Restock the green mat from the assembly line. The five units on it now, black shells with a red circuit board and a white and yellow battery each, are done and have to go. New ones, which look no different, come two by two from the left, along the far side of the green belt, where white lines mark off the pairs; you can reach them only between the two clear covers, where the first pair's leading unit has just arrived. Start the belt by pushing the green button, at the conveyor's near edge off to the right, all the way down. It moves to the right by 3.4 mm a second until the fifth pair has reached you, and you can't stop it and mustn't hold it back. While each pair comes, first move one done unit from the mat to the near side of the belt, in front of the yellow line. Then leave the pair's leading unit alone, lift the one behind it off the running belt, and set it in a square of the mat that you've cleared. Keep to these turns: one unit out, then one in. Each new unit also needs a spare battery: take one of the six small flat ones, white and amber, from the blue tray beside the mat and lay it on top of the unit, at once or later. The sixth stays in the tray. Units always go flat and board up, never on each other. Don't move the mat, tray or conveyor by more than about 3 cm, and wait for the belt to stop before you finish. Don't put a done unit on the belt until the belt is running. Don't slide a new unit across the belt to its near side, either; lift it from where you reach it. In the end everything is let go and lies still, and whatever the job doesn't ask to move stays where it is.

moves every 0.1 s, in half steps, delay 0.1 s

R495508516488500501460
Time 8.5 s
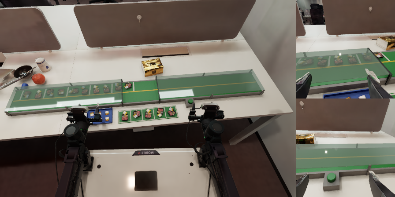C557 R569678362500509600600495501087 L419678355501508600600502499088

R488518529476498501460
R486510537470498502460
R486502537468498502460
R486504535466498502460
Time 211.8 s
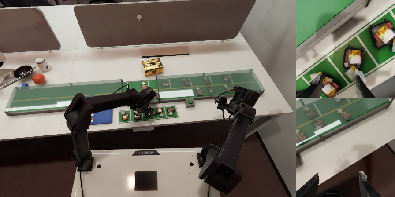C557 R602674356525577559592500460057 L488705361511596526587504451052

L428500490502482496500
L426500490500482496500
L426500490500480496500
L427500488500480498500
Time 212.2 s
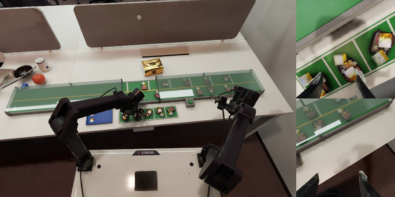C557 R602674356525577559592500460057 L474705358509596528592503461052

L429502486500482498500
L429502488500482498500
L427502488500482496500
L427502486500484496500
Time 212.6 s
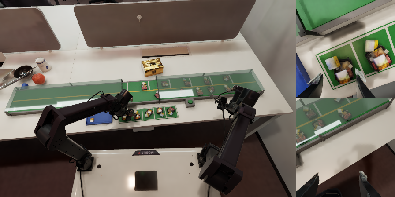C557 R602674356525577559592500460057 L460705356506596529596503472052

L429502486500484496500
L431504486498486498500
L429504484498486498500
L427504482498488498500
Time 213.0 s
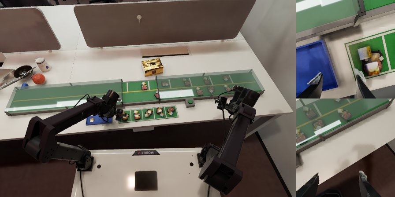C557 R602674356525577559592500460057 L444705354503595530599501485052

L427504482498488498500
L427506482498488498500
L431506480498490498500
L439504483498494498500
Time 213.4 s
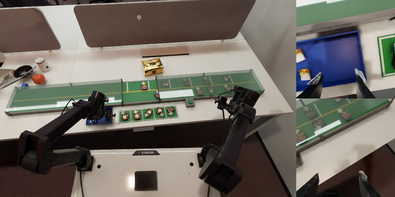C557 R602674356525577559592500460057 L431705351501595530600501494052

L459504488498496498500
L467504488
L471504488498498498500
L472504491
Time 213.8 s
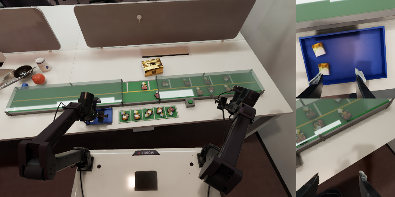C557 R602674356525577559592500460057 L422705349500595530600501498052

L478504491498498498500
L484504493
L486504493
L488504493500498498500
